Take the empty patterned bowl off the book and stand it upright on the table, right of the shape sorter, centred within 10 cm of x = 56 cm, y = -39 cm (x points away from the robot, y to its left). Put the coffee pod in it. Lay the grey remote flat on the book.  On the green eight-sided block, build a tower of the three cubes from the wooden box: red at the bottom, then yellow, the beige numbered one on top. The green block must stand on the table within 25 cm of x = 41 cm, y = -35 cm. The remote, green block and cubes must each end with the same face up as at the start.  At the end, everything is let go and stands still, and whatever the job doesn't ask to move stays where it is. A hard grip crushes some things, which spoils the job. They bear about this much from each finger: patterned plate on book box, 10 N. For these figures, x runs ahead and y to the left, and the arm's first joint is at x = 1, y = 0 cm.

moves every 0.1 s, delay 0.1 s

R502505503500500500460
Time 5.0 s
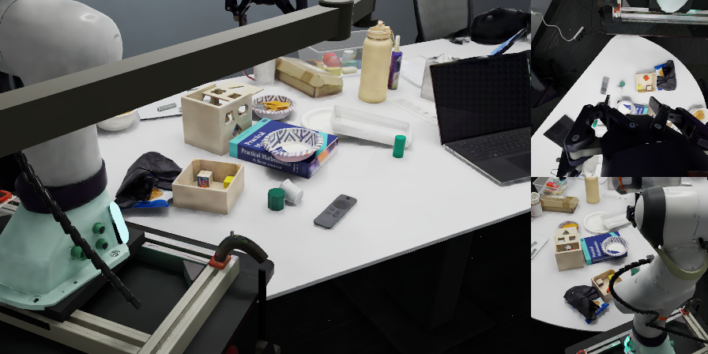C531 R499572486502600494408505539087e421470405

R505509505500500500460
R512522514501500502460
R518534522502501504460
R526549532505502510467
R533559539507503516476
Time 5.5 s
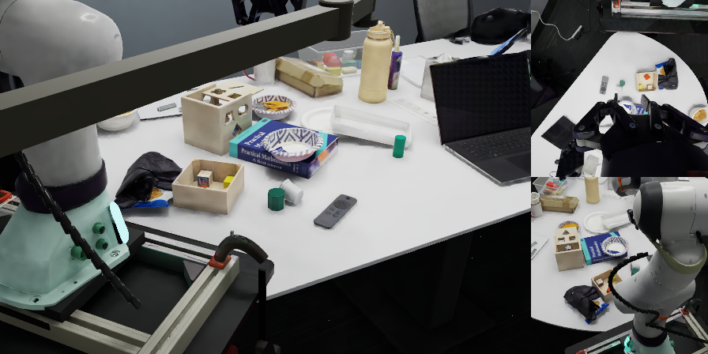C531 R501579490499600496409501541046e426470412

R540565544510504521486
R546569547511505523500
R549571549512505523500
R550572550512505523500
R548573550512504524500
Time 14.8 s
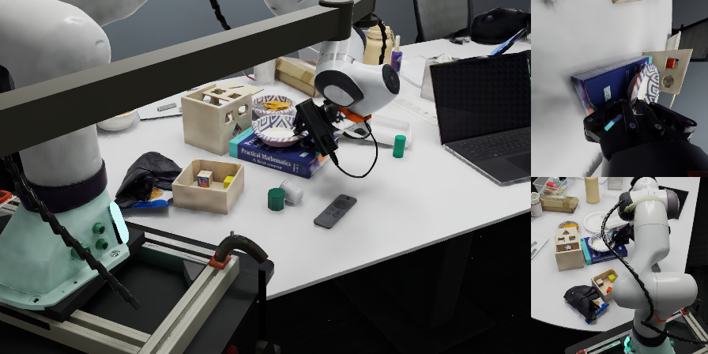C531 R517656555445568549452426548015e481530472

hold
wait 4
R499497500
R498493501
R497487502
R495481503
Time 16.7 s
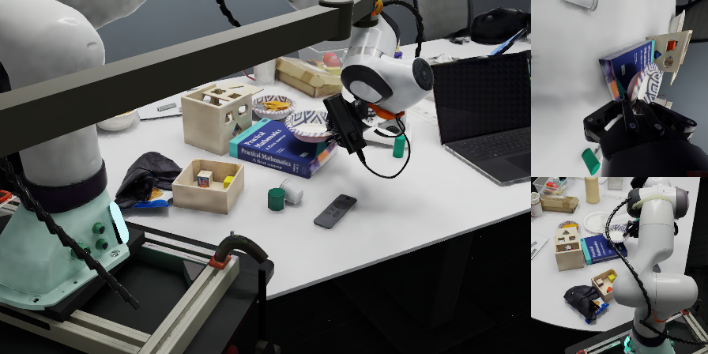C531 R542648543458568560460427556015e486526463

R539496460499522503500
R539497460499522503500
R538499459499522503500
R539502459499522502500
R537507459499521502500
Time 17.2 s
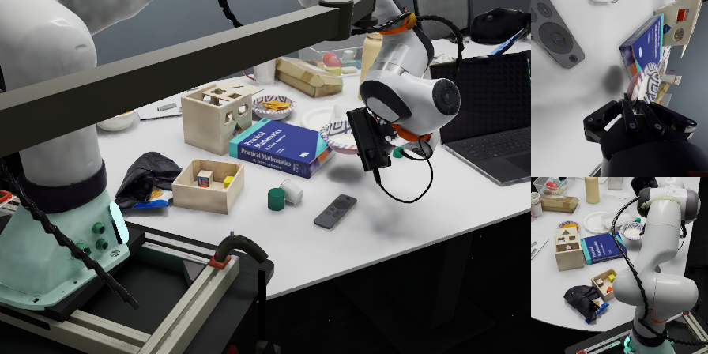C531 R561650527475568569477426564015e491526456

R536511459499521502500
R531517464499517503500
R527522468499513503500
R518525478499508503500
R514526488500505502500
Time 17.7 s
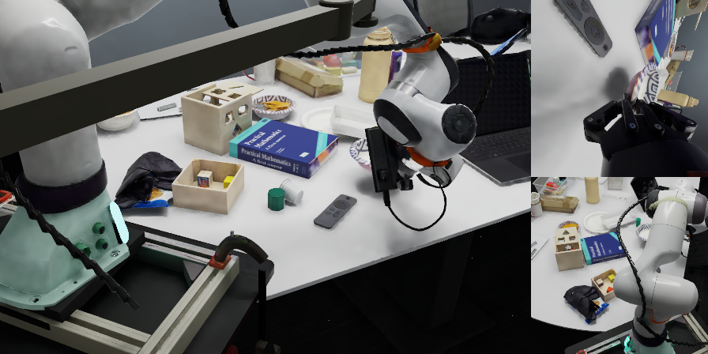C531 R573656512488568572491427567015e495529450

R509524497500503501500
R505522502
R504517505
R503513505
R503509505
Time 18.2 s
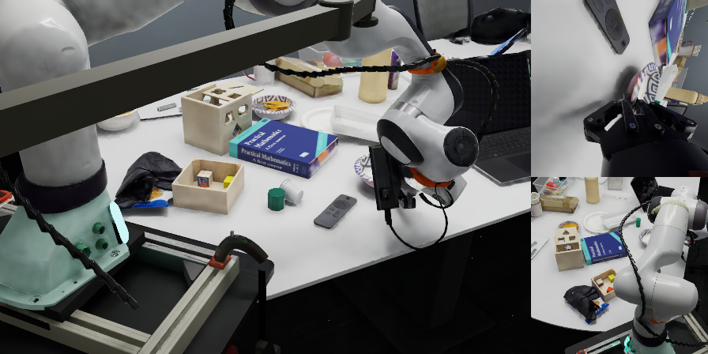C531 R574665510489568572493427568015e497536449

R503507504
R503504504
R502502504
R502500504
R502500503
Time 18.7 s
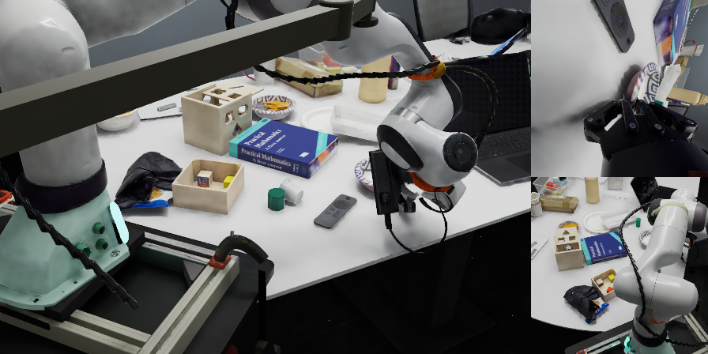C531 R574667511489568572492427568015e497538450

R501500503
R501499503
R501500503
R501500502
R500500500
R500500499
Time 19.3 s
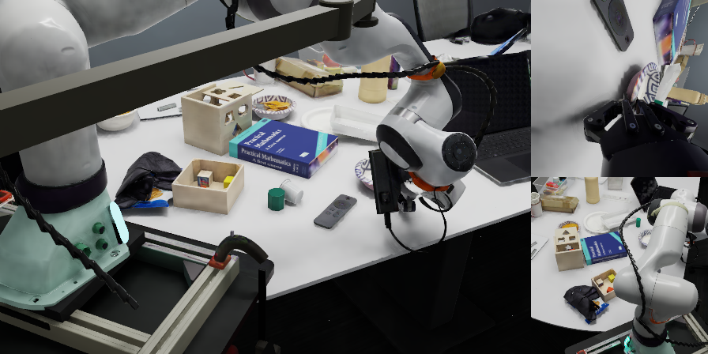C531 R575667512490568573493427568015e498538449

hold
hold
hold
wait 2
R499499500500500500507
R499499499500500500507
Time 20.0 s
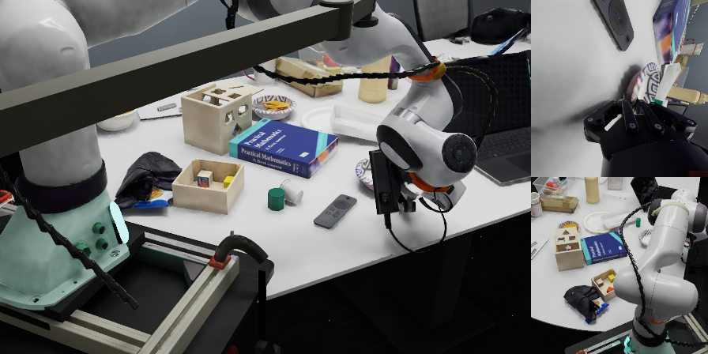C531 R575666512490568573493426567016e498538449

R500496495500500500505
R500494489
R501486480
R501478473
R494472472
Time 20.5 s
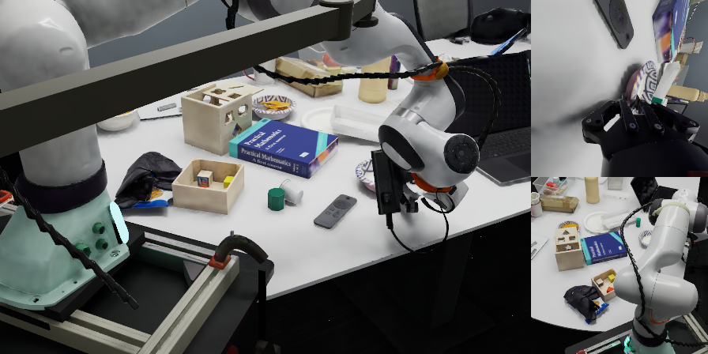C531 R577666509491568573494426567022e498537448

R486468474499497501500
R465467478495492501500
R448468481491488500500
R432471485483481498540
R423473487477476495540
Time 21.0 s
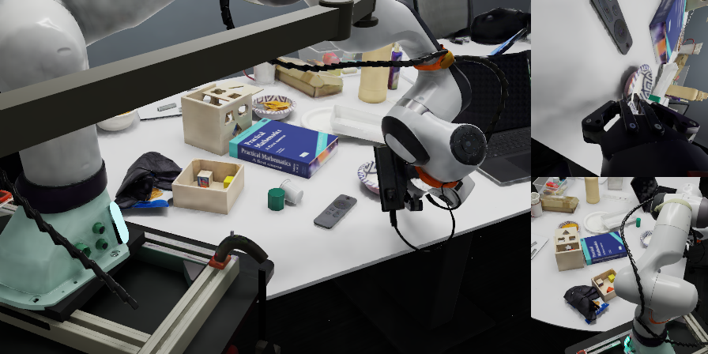C531 R572659502488572569491430571024e495527449

R421477490472473492540
R420478491471472490540
R422481491471473488536
R424483489472474487527
R426486488473475485518
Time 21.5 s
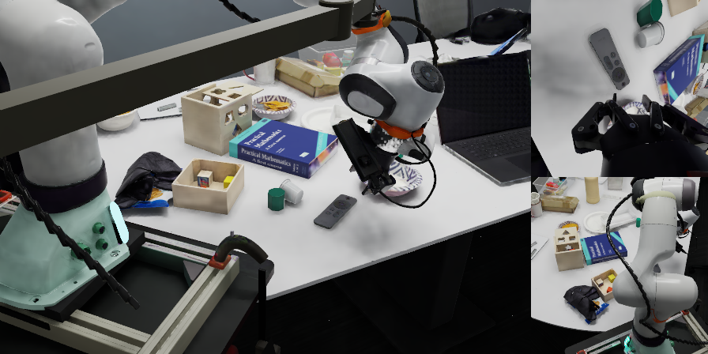C531 R548656504481592535457460581070e480512461

R427487488474475484509
R430488489477476484500
R433489490479478484500
R441490491484483487500
R448490491489488490500
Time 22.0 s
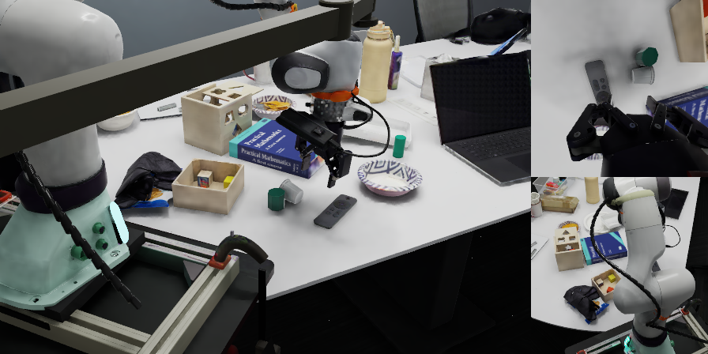C531 R525657506495600504430494571079e461504473

R461491490493493494500
R473490488496496497500
R486489487
R494487487
R497487489
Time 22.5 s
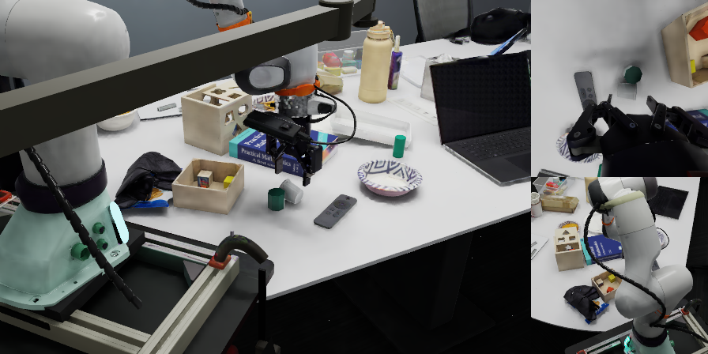C531 R515658506500600498426501567079e452501477

R497487491
R495488492
R495488492
R495489493
R496492496
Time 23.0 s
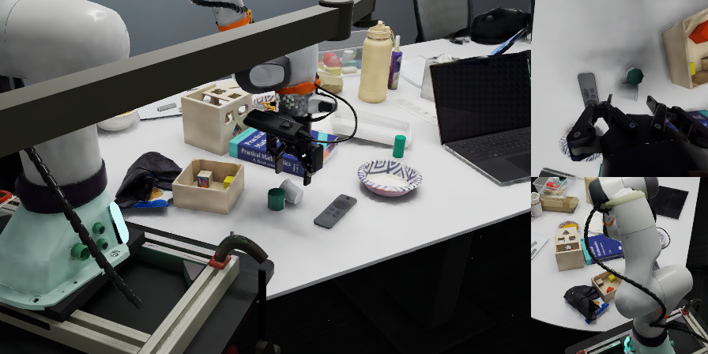C531 R515656504500600498425502566079e452500475

R497495498
R498499500
hold
R500503501
R501503501
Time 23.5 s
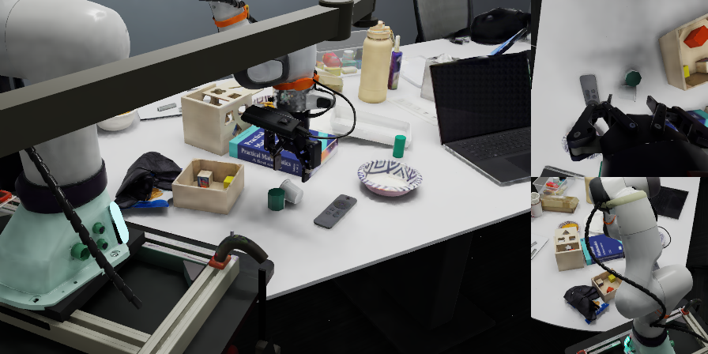C531 R513654504500600498425501566079e451498474

R502503500
R502503500
R502503500
R501503500
R501503501
R501503501
R501503501
R501502502
R502501502
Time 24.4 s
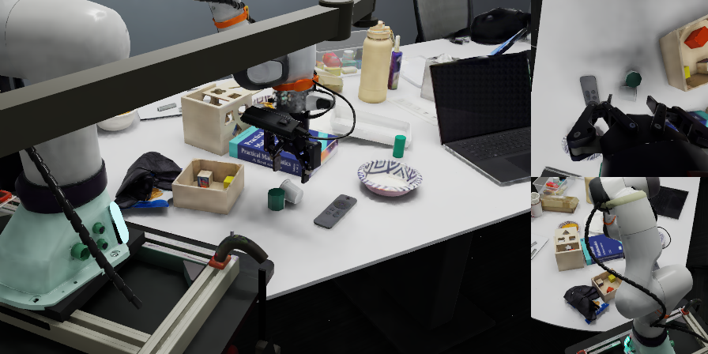C531 R513654503500600498425502567079e451498474

R502500503
R501500502
hold
hold
hold
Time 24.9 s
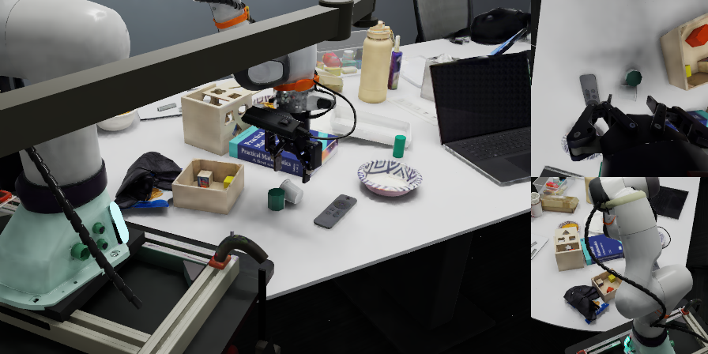C531 R514655504500600498425502566079e451499475

hold
R502503503
R504506506500498500500
R504512507
R503518505500497500500
R501522503501497500500
R501524502
R504524502
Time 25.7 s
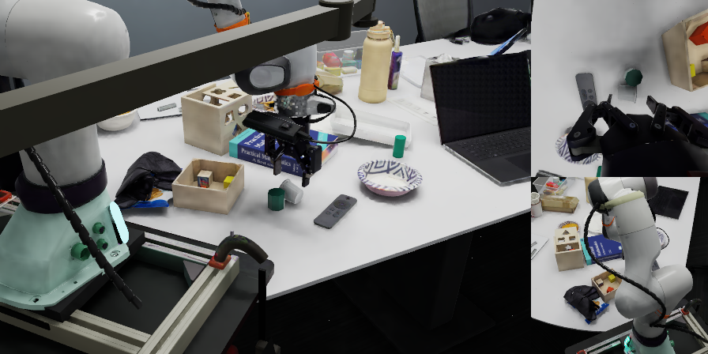C531 R513659505499600496424502565079e453502477

R506522502502498499500
R506520503502498498500
R506518503503498498500
R503515501503499498500
R500513499503499498500
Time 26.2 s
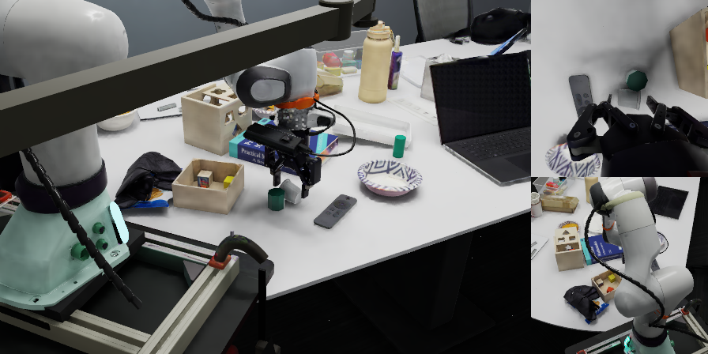C531 R514666505499600496424502565079e456507479

R501508499503499498500
R501505500503498498500
R502502501503498498500
R503500501503499498500
R503500501503499498460
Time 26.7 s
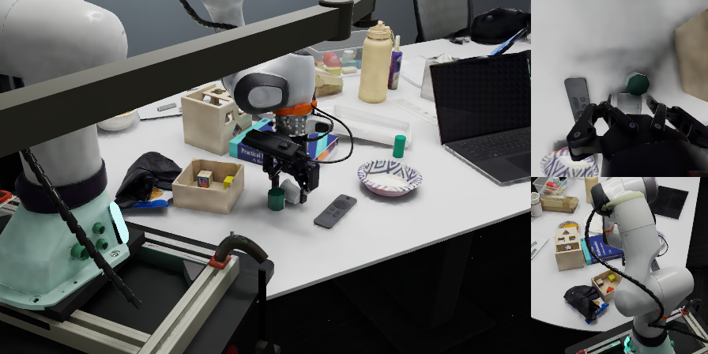C531 R513668504499600496424502565079e457509479

R503500501503499498460
R502500500502499499460
R501500499501499499460
R500500498500499500460
R499500499500499500460
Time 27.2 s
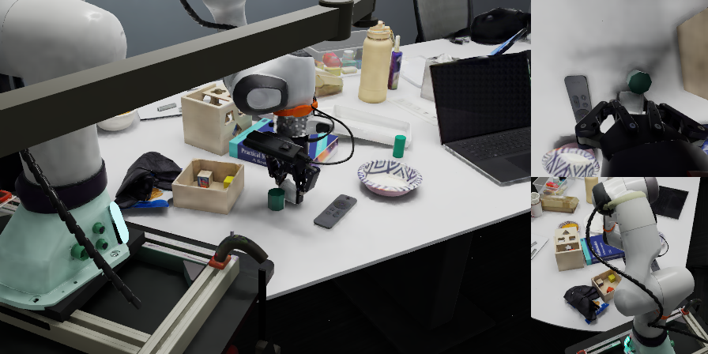C531 R514668505500600498423501564045e458509479

R498500498500500500460
R498500498500500500460
R498500498500500500460
R498500498
R498500498
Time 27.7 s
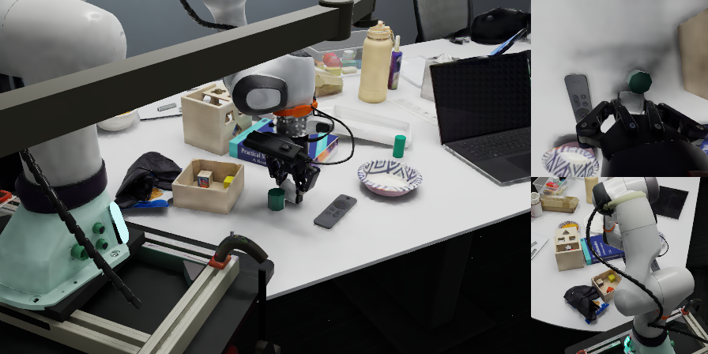C531 R514668505501600499423501564045e458508479

R498500498
R498500498
R496494496
R494488494
R494472494
R494457494
R496447496499500501460
R494442497499500502460
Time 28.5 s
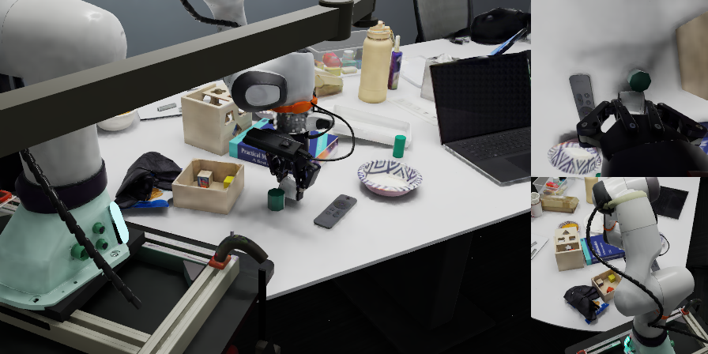C531 R515663504502600499423502563042e457505477

R505450502499501503460
R517459506499502503460
R540473511498503503490
R560483516497503502490
R576493523497503502490
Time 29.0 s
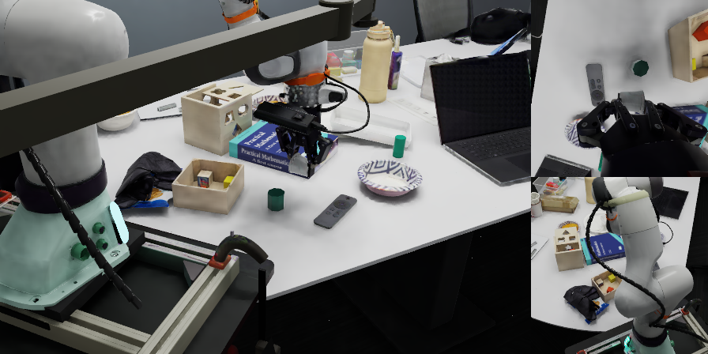C531 R524649507502600501422501563042e456500473

R586502526497504502490
R589512525496504502490
R590518525496504501490
R585522525495503501490
R580523525495503501490
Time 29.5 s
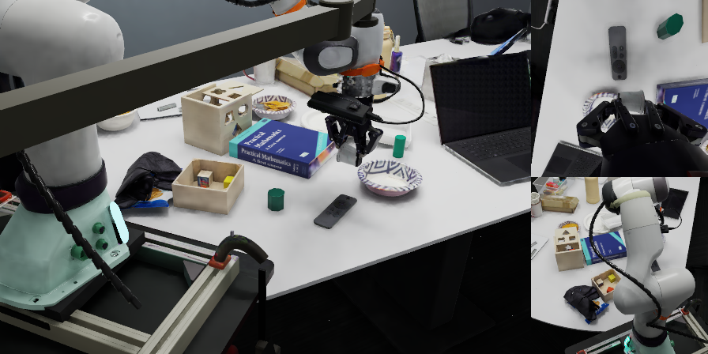C531 R554649514501600502424499565042e467512474

R567524523495502501490
R556524521495502501490
R537526516495501501490
R522526513496501501490
R510524509496501500490
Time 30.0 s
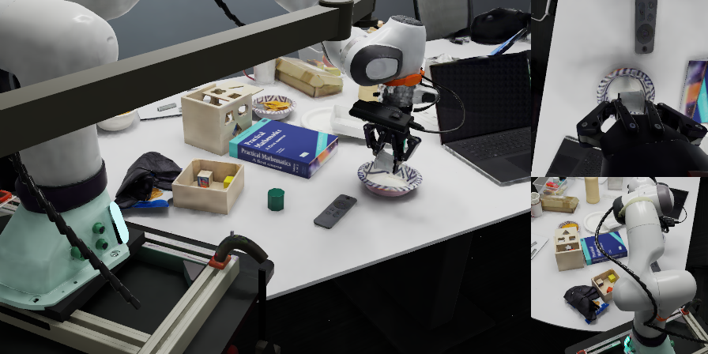C531 R573658519500600502425499566042e478531475

R504522507496501501490
R502517506496501500490
R503513505496502500490
R503510504496502500490
R503509503496502500490
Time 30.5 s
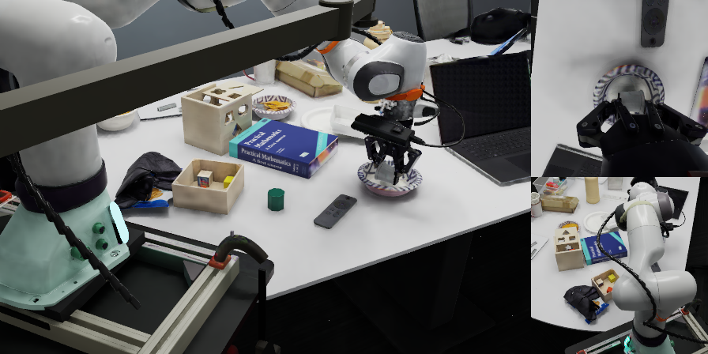C531 R574665520500600501425499566042e481539475

R502506503496501500490
R502503503496501500490
R502500503496501500490
R502498503496501500490
R501499502496502500490
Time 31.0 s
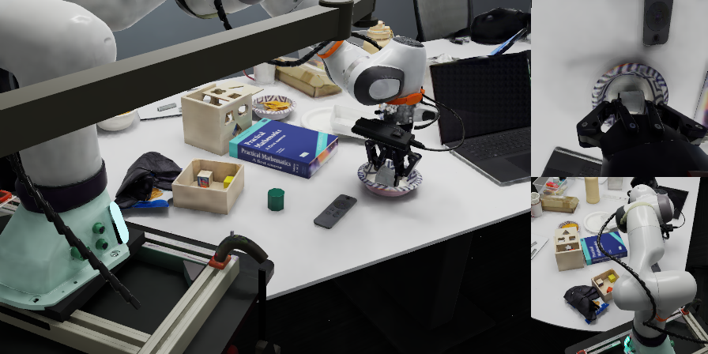C531 R574667521500600501425499566042e481541475

R500499501496502500490
R499499501497502501490
hold
hold
hold
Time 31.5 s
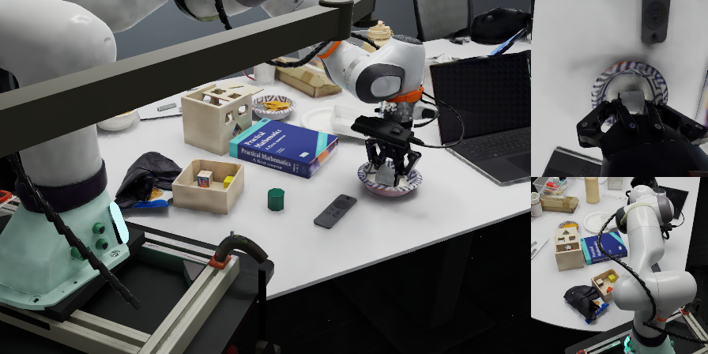C531 R574667521500600498426501567042e481542475

hold
hold
hold
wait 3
R499500500500499500525
R499501500500499500525
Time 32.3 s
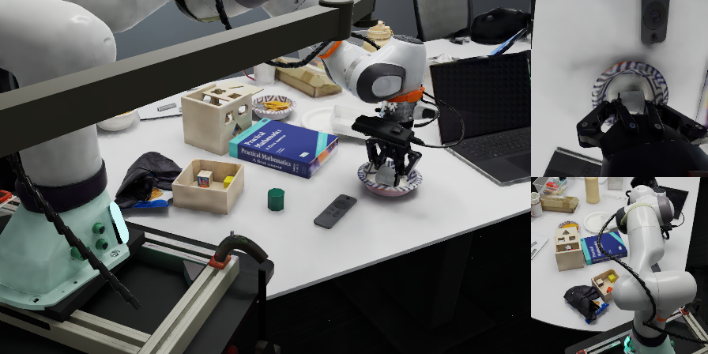C531 R574667521500600498426501567042e481542475

R498494499500499500525
R496488497500499500517
R496474497500499500508
R496460497
R489457492
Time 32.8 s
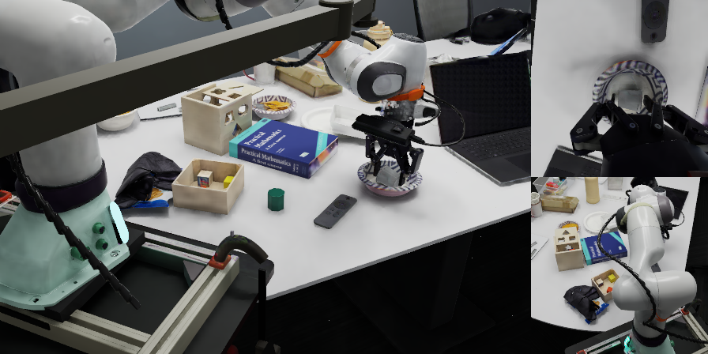C531 R576664522501600499426501567066e481539475

R480458485
R461471471499497501513
R446482459499495501513
R433493448499493501510
R424500441500491500500
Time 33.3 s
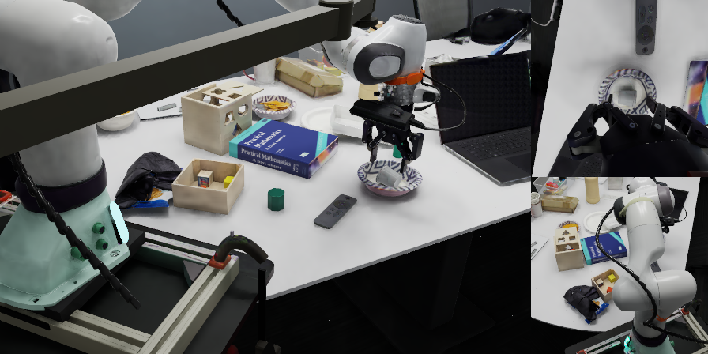C531 R569656515500600497425502566079e477527474

R422502441501491500500
R422503443502491500500
R431500451502493500500
R440498458503495500500
R455496470503496499500
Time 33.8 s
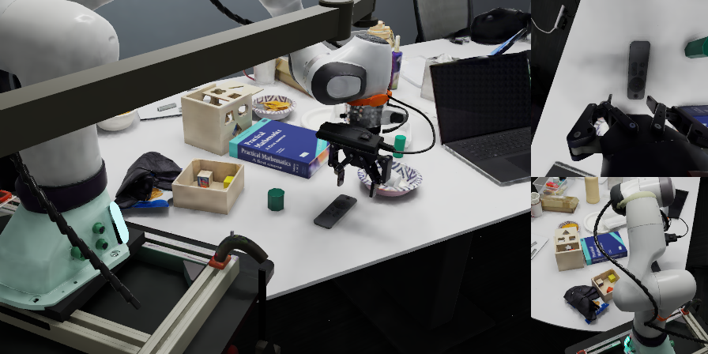C531 R547662497499600495419502559078e472514472

R467495479503498499500
R479492487503498499500
R487491492503499499500
R492490494503499498500
R493490495503499498500
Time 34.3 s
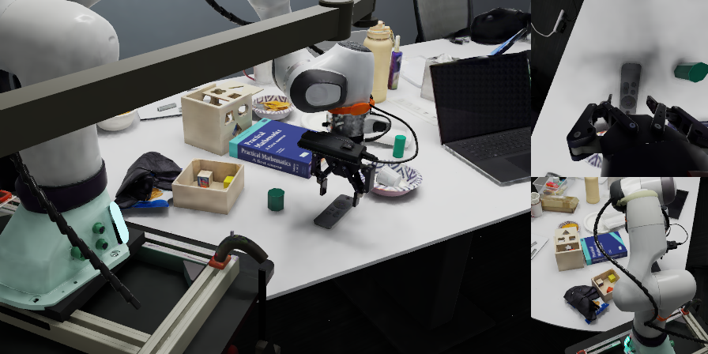C531 R540663493498600495418501558078e470509471

R494491496503499498500
R493491496503499498500
R493492496
R494494495
R496497496
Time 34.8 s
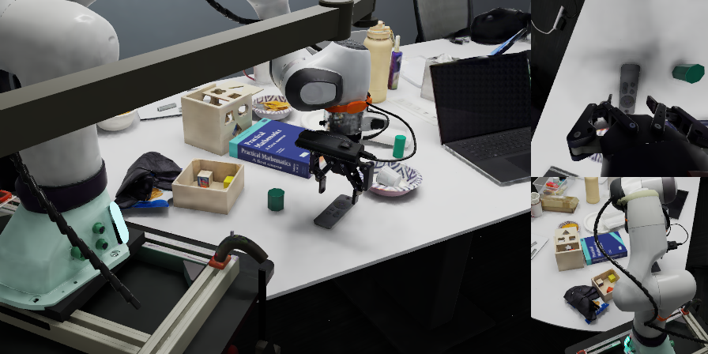C531 R539661492500600498418502557078e470507470

R498499498
hold
R501503501
R502503501
R502503501
R503503501
R503503501
R503503501
R503503501
R503503501
R503503501
R503503501
R502502501
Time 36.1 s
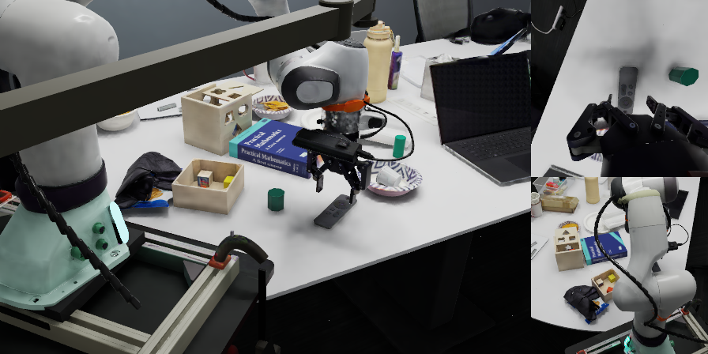C531 R538660492500600498418501557078e469506469

R502502500
hold
hold
hold
hold
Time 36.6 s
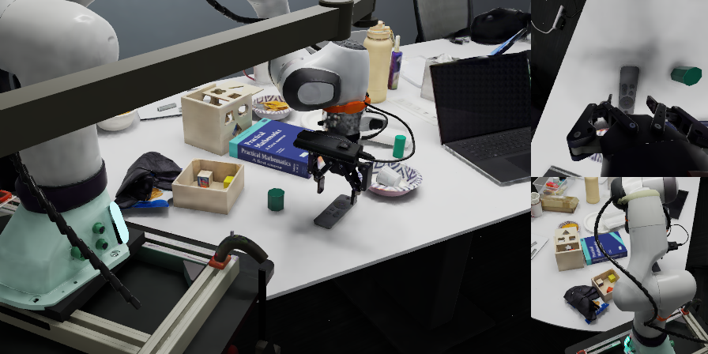C531 R539661492500600498418502557078e470508469

hold
R503503502500501501500
R507507503
R506514503
R504520502499502501500
R501522502
R499522502
R496518501
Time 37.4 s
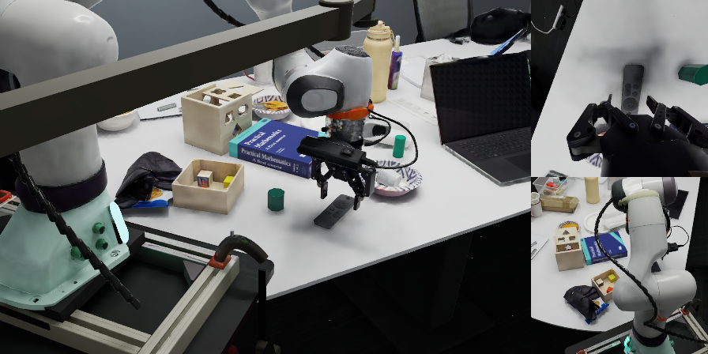C531 R541666492500600497418502557078e472511471

R494515500
R495509500
R497505501
R498501501
hold
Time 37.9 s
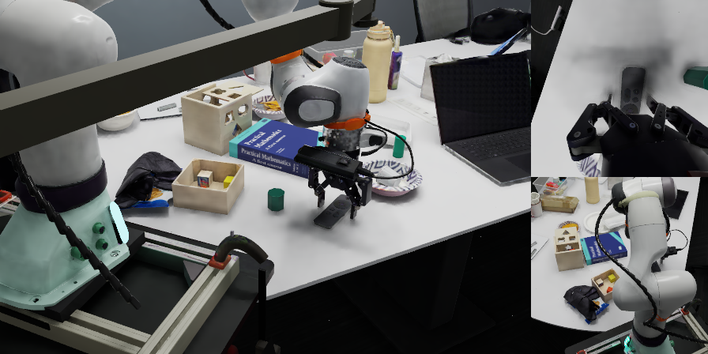C531 R539670491500600496418502558078e473514471

R499499502501500500460
R499499502501500500460
R499499502501500500460
R499499501501500500460
R499500499500500500460
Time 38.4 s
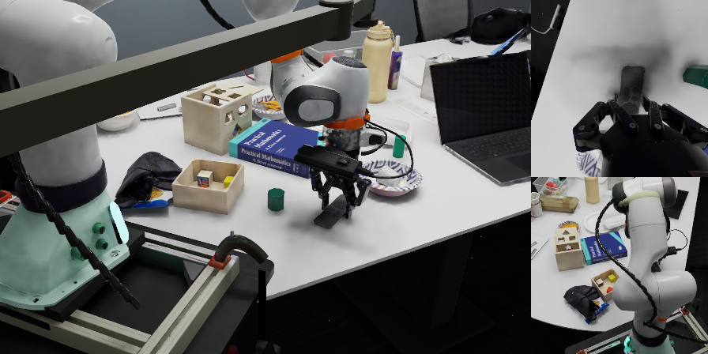C531 R540669492500600498418501558047e473514471

R498501497500500501460
R497499496499500501460
R497498496499500501460
R496498497499500500460
R496498497
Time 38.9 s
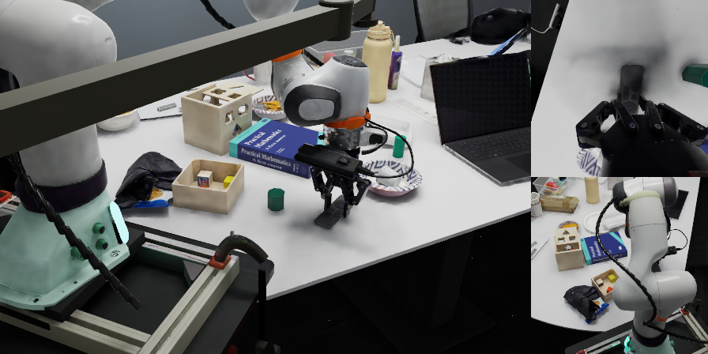C531 R540669492500600498419501558045e473512471

R496498497
R496498497
R496498497
R493492495
R490486493
R489470498
R490455505
R488447528500498500490
R482445548
R478455567499497502490
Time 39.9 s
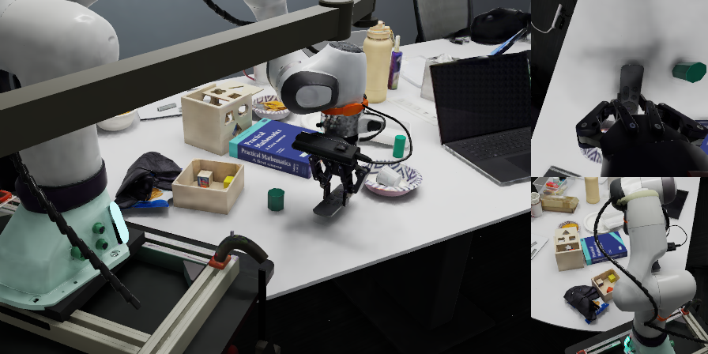C531 R538659498502600499418502557045e468508471

R478466577498496502490
R481479582497496502490
R486488583497496501490
R491495581496496501490
R495501580496496500490
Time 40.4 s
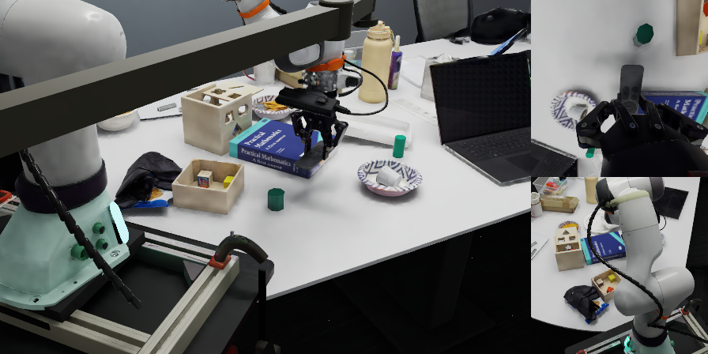C531 R528648529500600501415499553045e458506477

R499505573496497500490
R502507567496497499490
R505511552496498499490
R507512540496499500490
R508517523496499500490
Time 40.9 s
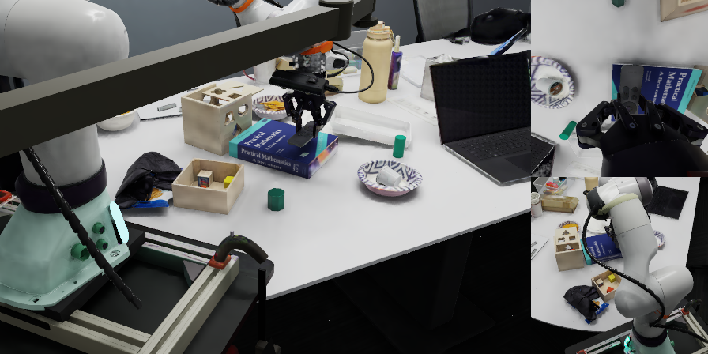C531 R526649553500600501414499551045e456515484

R508520512496499500490
R507521505496500500490
R505519502496500500490
R505516502497500500490
R504513503
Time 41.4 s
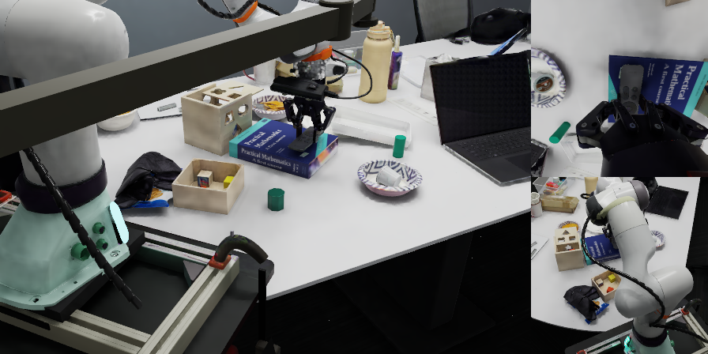C531 R527656555500600499414500551045e457522487

R504509503
R504505504
R504503504
R504502504
R504502503
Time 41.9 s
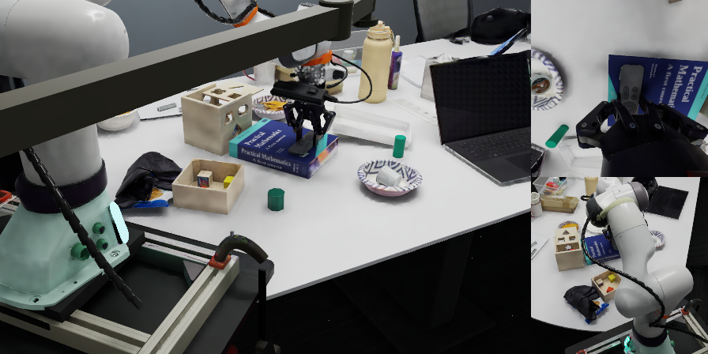C531 R527657555500600499414501550045e458524487

R504502503
R503502502
R502502501
hold
hold
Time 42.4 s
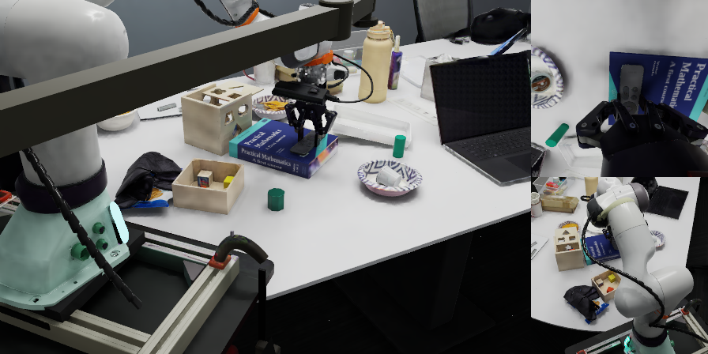C531 R528658556500600498414501551045e458525487

hold
R499499499
R499499499
R499499499
R499499499
R499499499
R499499499
R499499499
R499499499
R499499499
R499499499
R499499499
R499499499
R499499499
R499499499
R499499499500500500518
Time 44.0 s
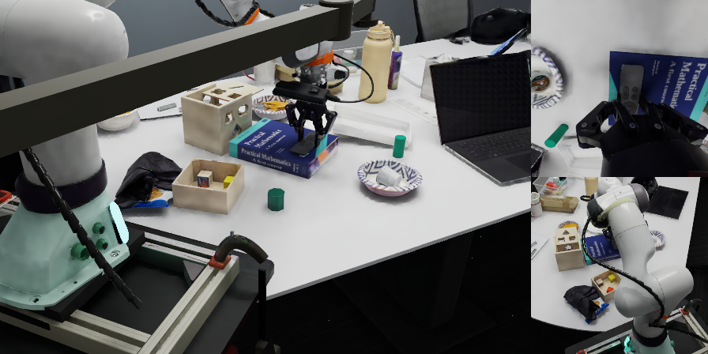C531 R528658556500600497414501550045e459525487

R499500499500500500518
R498493497500500500518
R496486495500500500512
R493476493
R489468491
